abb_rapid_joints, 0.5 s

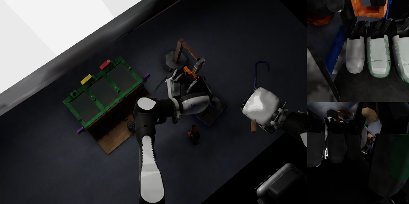R joints -64 -39 12 -120 -64 62, 240 -206 89, -4 25 -97, -100 -7 3, 20, tips 30 95 69, 32 49 73, 19 75 5, 35 73 -7, 50 72 -24. L joints 29 -113 125 100 -75 76, 466 -143 35, 38 -43 -82, -75 -66 0, 39, tips 38 -110 66, 38 -46 70, 19 -76 8, 34 -74 -5, 46 -74 -24. Camera 274 178 1218, 17 -14 -97, -62 -78 0
T_ROB_R: MoveAbsJ [-63.9,-38.5,11.7,-119.7,-63.9,61.6], vmax, fine, tool0;
T_ROB_R: g_MoveTo 19.7;
T_ROB_R: Set_thumb [29.8,95.4,68.6];
T_ROB_R: Set_index [31.8,49.5,73.3];
T_ROB_R: Set_middle [19.3,75.4,5.0];
T_ROB_R: Set_ring [35.3,73.0,-7.2];
T_ROB_R: Set_little [49.7,72.2,-24.1];
T_ROB_L: MoveAbsJ [29.4,-113.4,124.8,100.0,-74.6,75.6], vmax, fine, tool0;
T_ROB_L: g_MoveTo 39.1;
T_ROB_L: Set_thumb [38.3,-110.4,66.4];
T_ROB_L: Set_index [38.2,-45.9,69.8];
T_ROB_L: Set_middle [19.2,-75.9,8.1];
T_ROB_L: Set_ring [34.0,-73.5,-5.4];
T_ROB_L: Set_little [45.8,-73.7,-24.1];

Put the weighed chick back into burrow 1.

T_ROB_R: g_MoveTo 0.0;
T_ROB_R: Set_thumb [30.1,95.7,68.5];
T_ROB_L: MoveAbsJ [29.7,-113.9,125.4,100.0,-74.8,75.8], vmax, fine, tool0;
T_ROB_L: g_MoveTo 40.0;
T_ROB_L: Set_thumb [38.3,-109.8,66.4];
T_ROB_L: Set_index [38.2,-46.5,69.7];
